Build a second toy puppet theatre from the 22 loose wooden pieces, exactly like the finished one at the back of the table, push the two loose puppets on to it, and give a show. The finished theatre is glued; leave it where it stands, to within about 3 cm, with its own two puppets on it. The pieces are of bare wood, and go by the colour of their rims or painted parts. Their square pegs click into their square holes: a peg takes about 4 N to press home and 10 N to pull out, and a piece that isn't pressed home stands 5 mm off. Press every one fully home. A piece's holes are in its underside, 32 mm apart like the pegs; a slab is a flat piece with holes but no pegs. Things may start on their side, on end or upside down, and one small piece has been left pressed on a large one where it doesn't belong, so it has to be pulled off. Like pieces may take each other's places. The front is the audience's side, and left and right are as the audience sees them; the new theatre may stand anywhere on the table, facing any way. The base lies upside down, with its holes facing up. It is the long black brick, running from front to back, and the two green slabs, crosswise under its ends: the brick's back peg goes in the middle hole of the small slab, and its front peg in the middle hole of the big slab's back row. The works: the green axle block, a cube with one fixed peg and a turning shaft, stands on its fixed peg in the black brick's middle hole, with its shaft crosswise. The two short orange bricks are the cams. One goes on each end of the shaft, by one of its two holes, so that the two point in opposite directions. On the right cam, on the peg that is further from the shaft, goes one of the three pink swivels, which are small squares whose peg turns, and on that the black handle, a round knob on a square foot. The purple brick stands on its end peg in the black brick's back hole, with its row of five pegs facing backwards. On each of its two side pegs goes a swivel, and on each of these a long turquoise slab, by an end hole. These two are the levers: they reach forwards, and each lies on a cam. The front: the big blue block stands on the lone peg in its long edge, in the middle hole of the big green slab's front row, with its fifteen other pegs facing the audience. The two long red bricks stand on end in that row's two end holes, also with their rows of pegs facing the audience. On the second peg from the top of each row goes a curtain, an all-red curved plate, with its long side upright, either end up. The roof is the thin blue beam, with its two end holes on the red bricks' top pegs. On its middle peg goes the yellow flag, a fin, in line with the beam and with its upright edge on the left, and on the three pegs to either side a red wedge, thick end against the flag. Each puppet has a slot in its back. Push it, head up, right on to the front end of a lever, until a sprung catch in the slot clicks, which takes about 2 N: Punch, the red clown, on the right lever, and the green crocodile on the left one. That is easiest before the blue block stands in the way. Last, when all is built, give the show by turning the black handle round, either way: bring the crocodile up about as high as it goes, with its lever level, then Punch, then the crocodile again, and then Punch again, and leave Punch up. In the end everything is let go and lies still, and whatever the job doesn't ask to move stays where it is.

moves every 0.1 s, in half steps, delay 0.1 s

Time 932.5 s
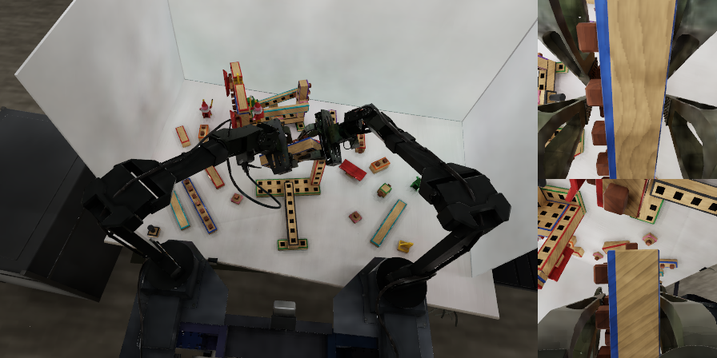C560 R520686380428569507482472594043 L517691379548581534521528406065

R500492498 L492496502
R500494498 L490500500
R500494498 L492498500
R498496499 L490498500
R500494498 L492498502
R498496499 L490498502
R498494499 L490498500
R498494500 L492500500
R500496498 L492502500
R498496499 L490500500
R500496498 L488500503
R500496498 L490500500
R498492499 L492500500
R500496498 L490502500
R497494497 L490500502
R498492499 L490500500
R500494500 L492502500
R500496498 L490502500
R500494498 L490498500
R498494500 L490498502
R498494499 L490502500
L490502500
R498494499 L490498502
R498494500 L490496502502498500460
R498494499 L490500500500498500460
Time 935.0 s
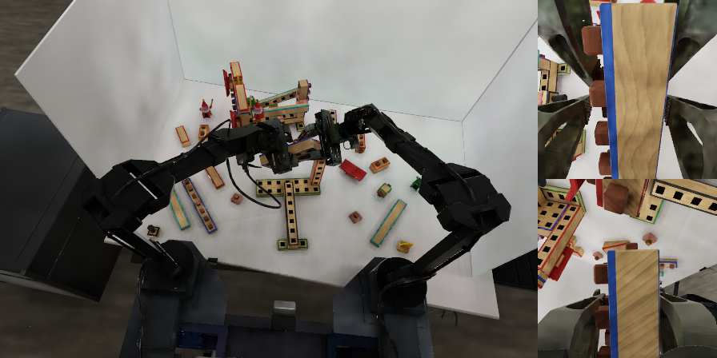C560 R520686380428569507482472594043 L517690380549580535521528406058

R500496498 L490500500500498500460
R498494500 L490498500500498500460
R498496499 L492498500500498500460
R498494500 L490500500500498500460
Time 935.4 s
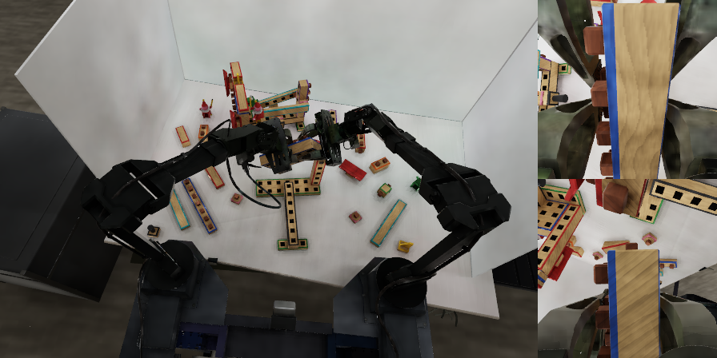C560 R520686380428569507482472594043 L517690380549580535521528406043

R500494500 L490498500
R498492499 L490500500
R498494500 L489500498
R500496500 L492500500
R500496500 L492500500
R498496500 L491500498
R500496500 L490500500
R498496499 L492498500
R498496499 L492500500
R498496499 L492498500
R500496500 L492500500
R500496500 L490502500
L492498500
R500496498 L490500500
R498494500 L490498500
R500496500 L490498500
L492498500
R498496500 L492498500
R500496500 L494500499
R500496500 L492498500
R500496498 L494500499
L494500499
R500496500 L492500502
L492500502
R500494500 L492500500
R500496500500500500525 L492502502
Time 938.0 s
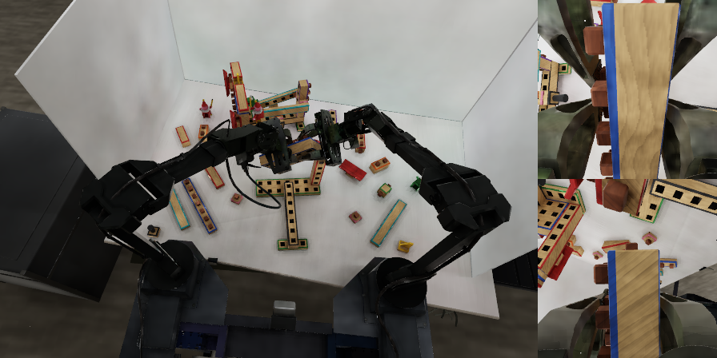C560 R520685380428569507482472594043 L517690380549580535521528406043

R500498500500500500525 L492500502
R500498500500500500521 L492504500
L492500502
R502504501 L494500501
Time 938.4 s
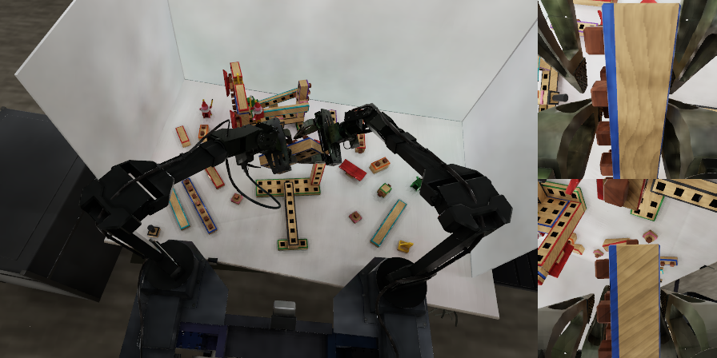C560 R520684380428569507482471594066 L517690380549580535521528406043

R505506503 L492500502
L494500501
R500506500 L494500501
R502504501 L494500501
R513504503 L494500501
R526500506501500498500 L494500501
R536498512 L494500501
R542500513503500497500 L492500502
R536500512 L494500499
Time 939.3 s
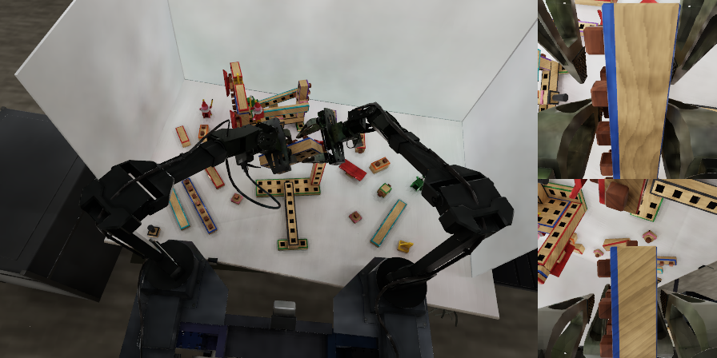C560 R522684380427568507482471594066 L517690380549580535521528406043

R534496513507498494500 L488498509501498504490
R533492509511496493500 L478500513502500508490
R535486510513494493500 L474498520502500510490
R538482512513496493500 L475494526502498510490
